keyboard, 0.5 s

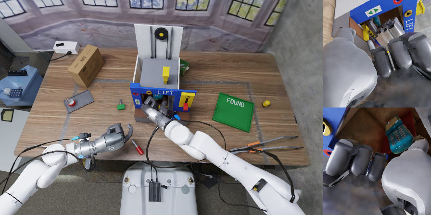R -15 740 423, 15 14 98, 99 -4 -14, 66, tips -62 -121 240, -60 -200 240, -21 -141 139, -5 -146 136, 10 -156 126. L -158 740 277, 23 27 94, 96 -24 -16, 33, tips -47 141 228, -47 184 227, -19 147 133, 2 149 132, 19 156 121. Camera 880, 2 90 44, 100 -2 0

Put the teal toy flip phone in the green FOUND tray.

R> a6 f1 w8 q5 z2 L> z3
